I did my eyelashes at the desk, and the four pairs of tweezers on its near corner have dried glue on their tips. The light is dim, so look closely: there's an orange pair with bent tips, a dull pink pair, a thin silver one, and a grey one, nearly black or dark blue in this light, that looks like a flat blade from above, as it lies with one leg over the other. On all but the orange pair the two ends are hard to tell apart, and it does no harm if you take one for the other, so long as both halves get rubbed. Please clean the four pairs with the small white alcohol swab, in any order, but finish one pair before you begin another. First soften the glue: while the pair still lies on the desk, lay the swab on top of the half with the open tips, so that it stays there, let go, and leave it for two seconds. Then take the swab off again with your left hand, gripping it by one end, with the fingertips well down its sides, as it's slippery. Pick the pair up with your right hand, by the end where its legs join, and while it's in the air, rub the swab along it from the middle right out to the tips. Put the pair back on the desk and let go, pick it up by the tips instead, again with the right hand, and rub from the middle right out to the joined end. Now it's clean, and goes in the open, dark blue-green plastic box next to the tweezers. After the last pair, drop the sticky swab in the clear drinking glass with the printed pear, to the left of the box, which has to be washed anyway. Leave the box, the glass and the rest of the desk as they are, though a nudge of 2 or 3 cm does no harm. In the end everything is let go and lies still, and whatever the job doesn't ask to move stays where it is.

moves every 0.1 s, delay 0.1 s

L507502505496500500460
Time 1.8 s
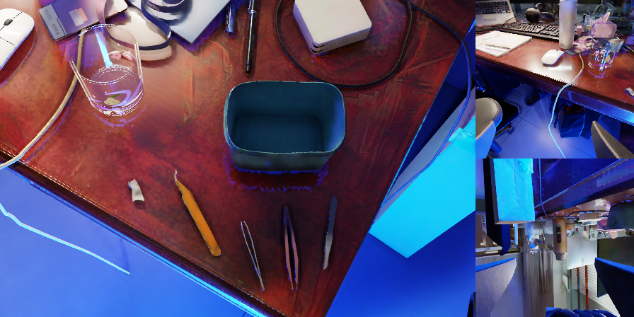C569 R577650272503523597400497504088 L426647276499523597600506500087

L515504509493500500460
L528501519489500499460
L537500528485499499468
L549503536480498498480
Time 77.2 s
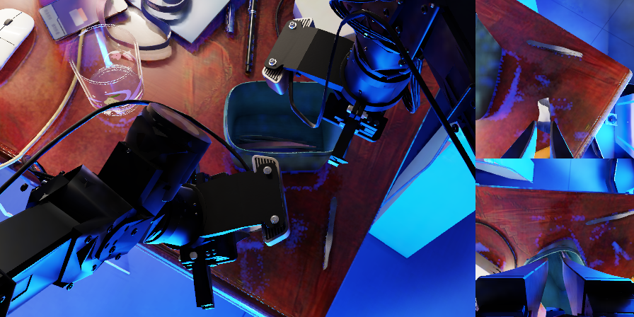C569 R542652321498600507441505420015 L508663293562577515512510401012

R528519497500557502500 L526503500501506506500
R527518497501555502500 L536507498501508511500
R525517497501553502500 L538511497500508513500
R521513498501547502500 L534511497501507513500
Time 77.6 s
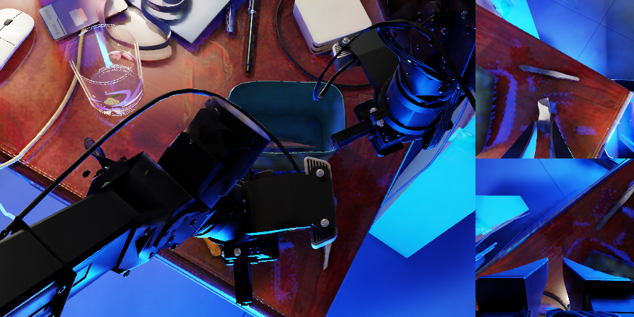C569 R554660315503600505403504476015 L522663292557582511501513401012

R518511499501541502500 L528511498501506512500
R512507500501529502500 L513508499500503508500
R507505501501519501500 L502506500500501505500
R502501501501509501500 L497504502500500504500
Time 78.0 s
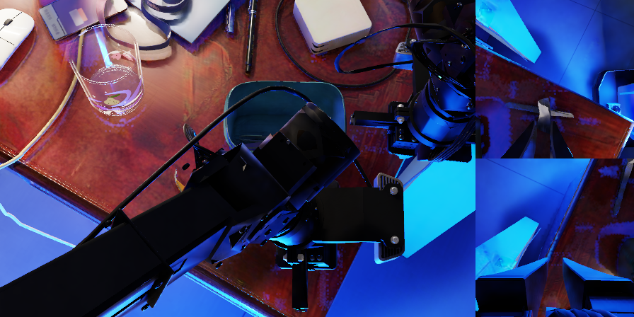C569 R559664312504600503401504516015 L531665291550586508494513401012

R500499501501504501500 L497504502
R499498502 L497505501
R498498502 L497505501
R499498502 L497504502
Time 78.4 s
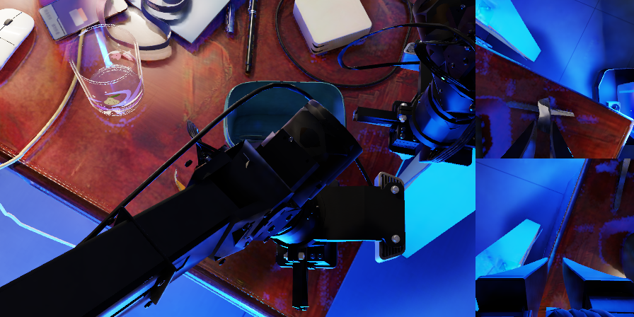C569 R559664312504600503402504519015 L530665291549587508493513401012

R499498502 L498503501
R499499501
hold
hold
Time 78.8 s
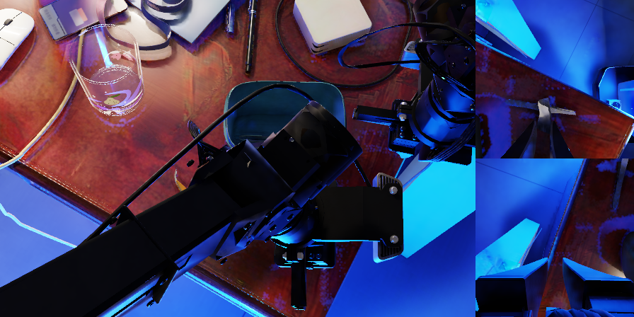C569 R559664313504600504402503519015 L530666291548587508493513401012

hold
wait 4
L499505500
L499511500500498500500
L500514501
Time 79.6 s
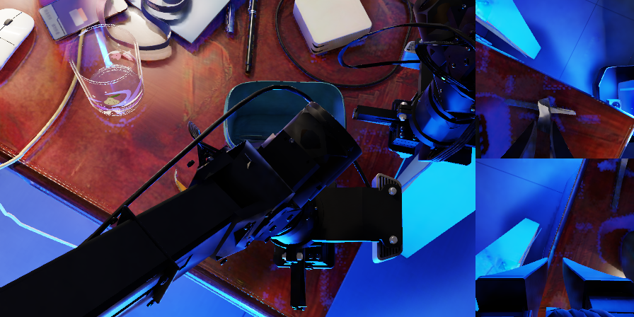C569 R559664312504600504402503519015 L530668291548587508493513401012

L501514501
L501510501
L501507501
L501504501
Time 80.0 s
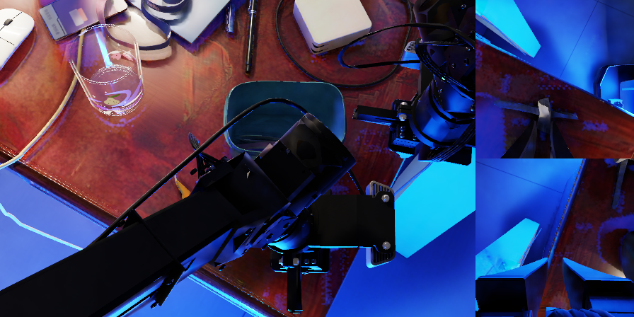C569 R559664312504600504402503519015 L530672291548587509493513401012

L500502500
hold
hold
L499501500499499500514
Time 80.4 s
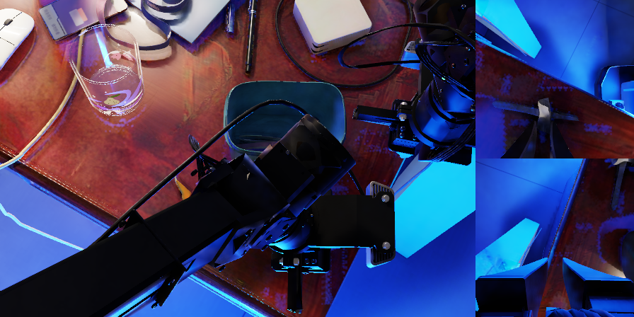C569 R559664312504600504402503519015 L530672292548587509494514401012

L499501500499499500511
L500501500500499499506
hold
hold
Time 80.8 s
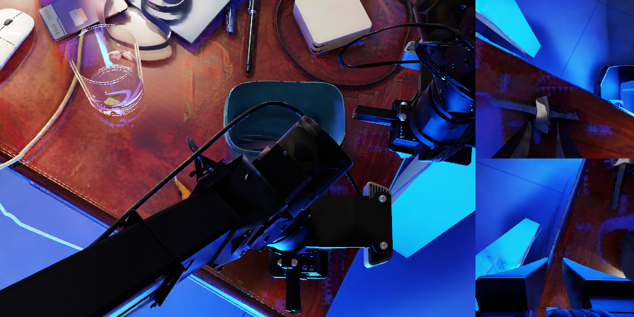C569 R559664312504600504402503519015 L529673291548587509495513401023

L502497501
L501492500
L501487500
L500485500
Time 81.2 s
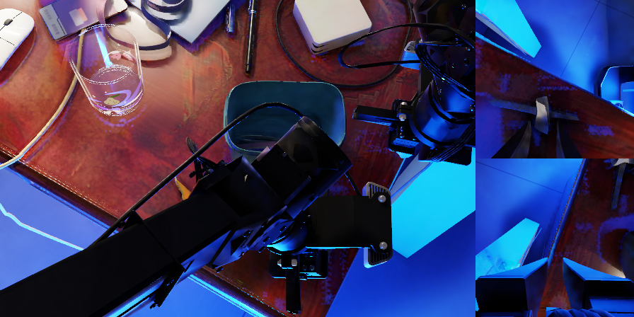C569 R559664312504600504402503519015 L529672292548587509495513401023

L500487500
L500493499
L500496499
L499497499
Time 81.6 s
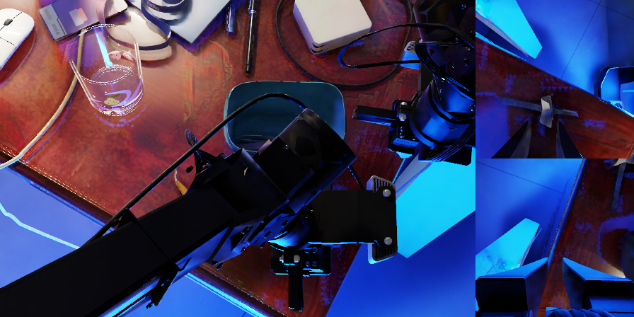C569 R559664312504600504402503519015 L529669292548587509495514401023

L500497499
L500497499
L500498499
hold
hold
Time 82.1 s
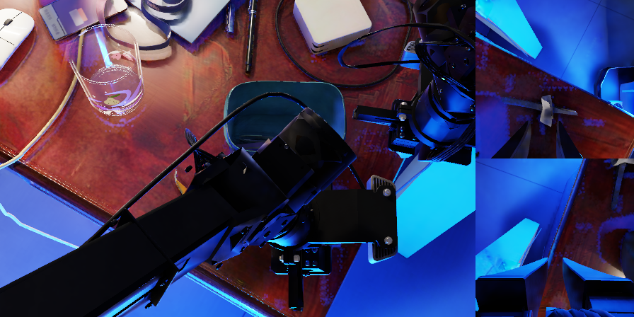C569 R559664312504600504402503519015 L529668292549587510495514401023

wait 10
L500502500
L501505500
L501508500
L502510501500500500500
L502511501
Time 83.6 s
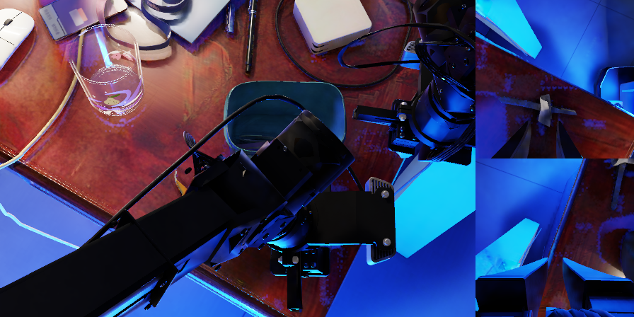C569 R559664312504600504402503519015 L529670292548587510495514401023

L501511501
L501508501
L501505501
L501504501
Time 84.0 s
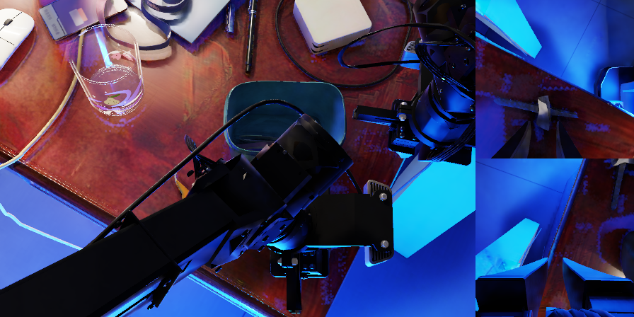C569 R559664312504600504402503519015 L529671292548587509495513401023

L501504501
L501504501500501500495
L501503500500501500495
L501502500500501500492
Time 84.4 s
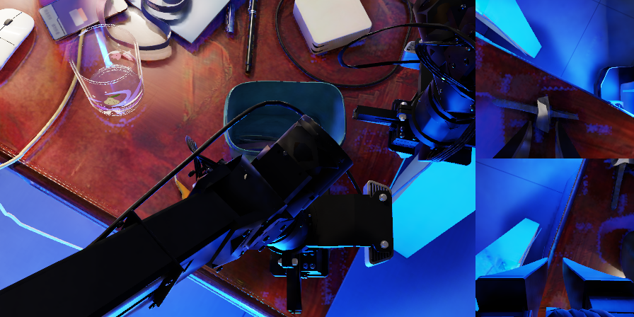C569 R559664312504600504402503519015 L529672291548587509495513401019

L501500500500500500492
L501500500500500500493
L501499501500500500495
L500500501500500500495
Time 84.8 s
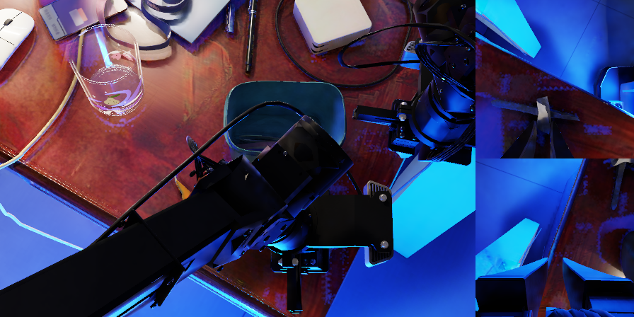C569 R559664312504600504402503519015 L530672292548587509495513401012

L499500500500500500495
R500500500500500500509 L499494499500500500506
R500500501500500500509 L499488499
R496495498500500500505 L493483496498500494500
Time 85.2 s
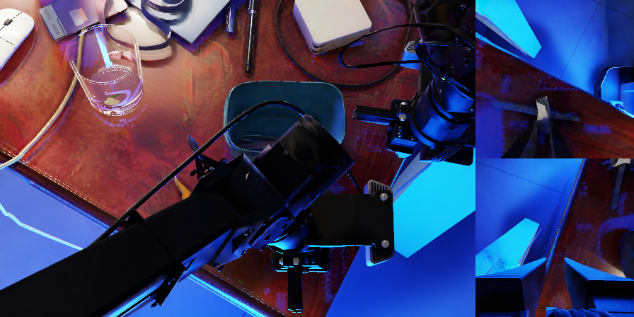C569 R559664312504600504402503519022 L529672291548587509495512401012

R493491496 L488479493498499487500
R481495488 L479481490497498476500
R471501482500499500500 L474484488496498469500
R463508477 L478484490497498469500
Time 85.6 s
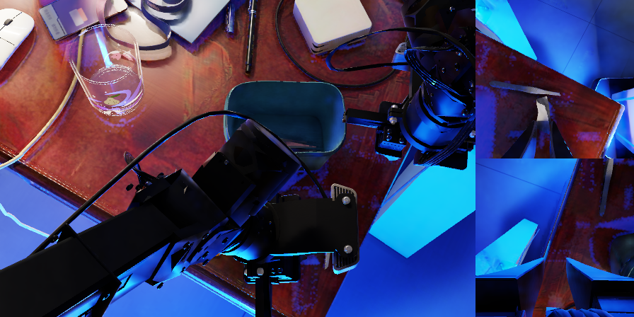C569 R552662308503600504402503518023 L520667286567574504499506400012

R461512477 L485483492498499472500
R468511481 L495485496500500483500
R474509486501501500500 L501489500501500492500
R486505493 L502493501501500497500
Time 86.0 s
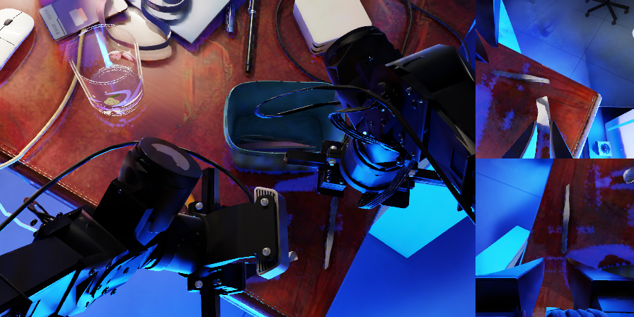C569 R539666300503600503401502516023 L516664285582557505503504400012

R495502498 L501496499
L501497499
R502500502 L500497499
R502500501 L500497500
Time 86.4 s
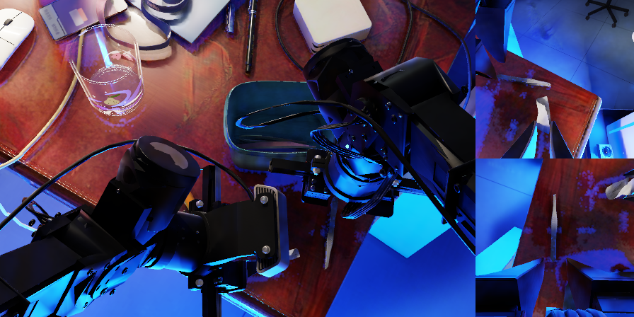C569 R537667299503600504401502517023 L516663284583556504503504400012

hold
hold
hold
R501506501
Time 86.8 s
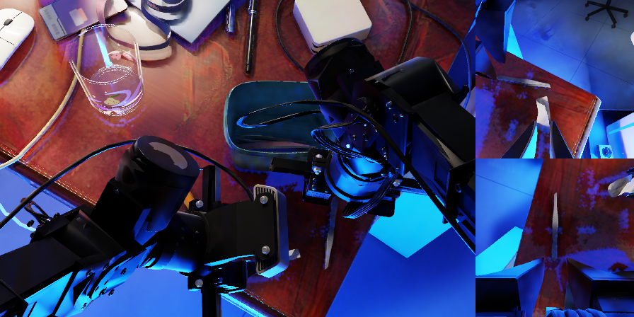C569 R537667299503600504402502517023 L517663284583556504503504400012

R500511501
R500514501500501500500
R500516501
R500514500
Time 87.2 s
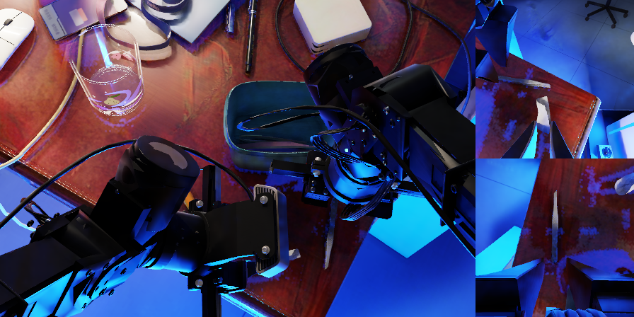C569 R537670300503600505402502518023 L517663284583556504503504400012

R500510500
R500506500
R500505500
R500504499
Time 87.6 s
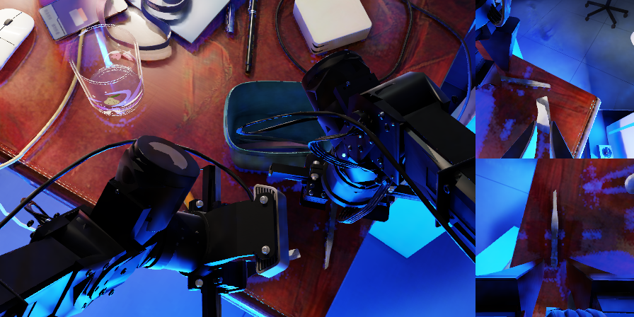C569 R537672300503600505402502518023 L517663284583556504503504400012

R501504499
R501503499499500500495
R500503499499500500495
R500503499499500500492
R500502499499500500492
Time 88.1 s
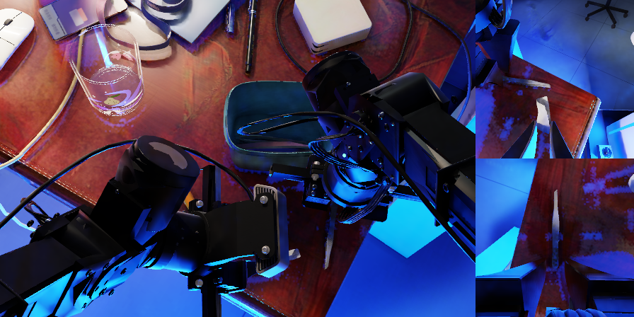C569 R537673300503600505402502518016 L517663284583556504503504400012

R499501499499500500493
R500501499499500500494
R500501499500500500495
R500501499500500500495
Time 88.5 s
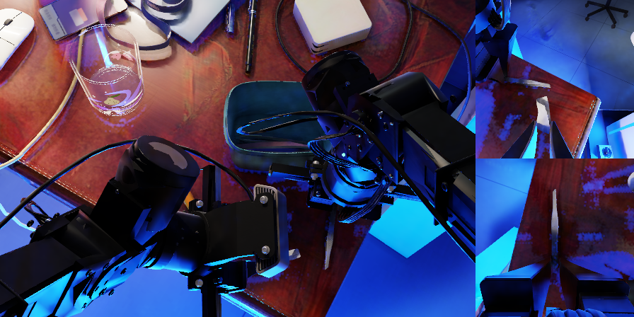C569 R537673300503600505402502518007 L517663284583556504503504400012

R500500499500500500495
R501500499500500500495
R501494499499500500506
R501487499
R499480500501498508500
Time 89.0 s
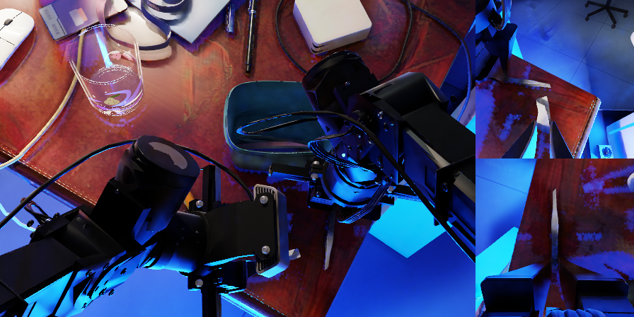C569 R538672299503600503402503518007 L517663284583556504503504400012

R498475501502497517500
R495473503504494533500 L505497505
R493475503505492544500 L510493510
R490475504506490551500 L516489516
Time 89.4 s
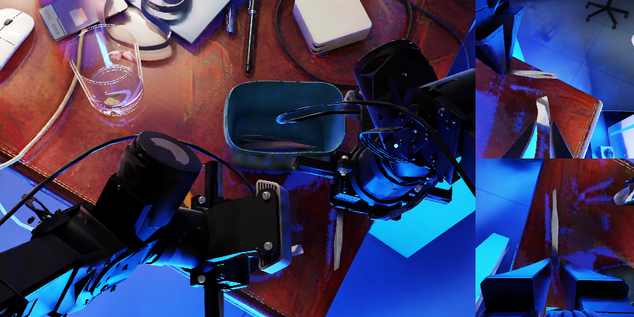C569 R538666298470595504406469516007 L519659287584554505503506400012

R488473504508488554500 L519489518
R487473503508489550500 L517491517499499501500
R489475502508490544500 L514494513
R491482501506493529500 L507501507498499502500
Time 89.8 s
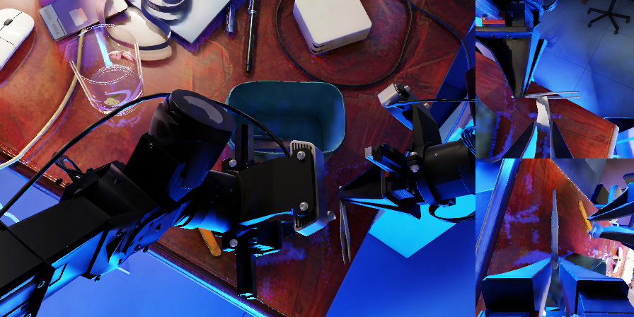C569 R535662300421561504440420505007 L526654294584553505502506400012

R494486501505496517500 L501505503498499503500
R496489501504498508500 L498507501499499503500
R497491502503499505500 L498506501
R498493502502499504500 L498506501
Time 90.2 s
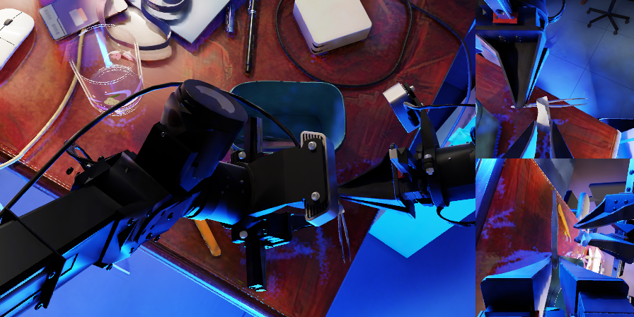C569 R534660300414551503449414500007 L527653294584554504502505400012

R498493502502500504500 L499506501
R498493502501500503500 L499505501
R498494502 L499503500
R499495501
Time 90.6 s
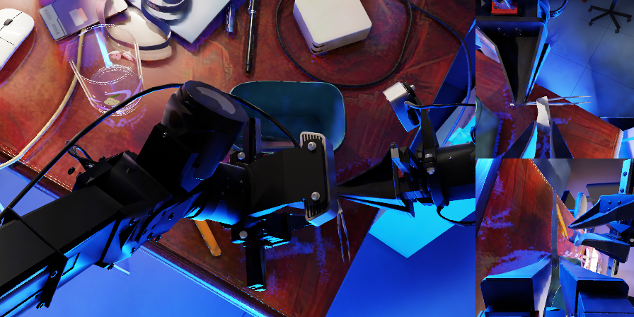C569 R533659300413549503451413500007 L527655294583555505503504400012

R499497500
R499498500
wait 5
L503503500
L506505500
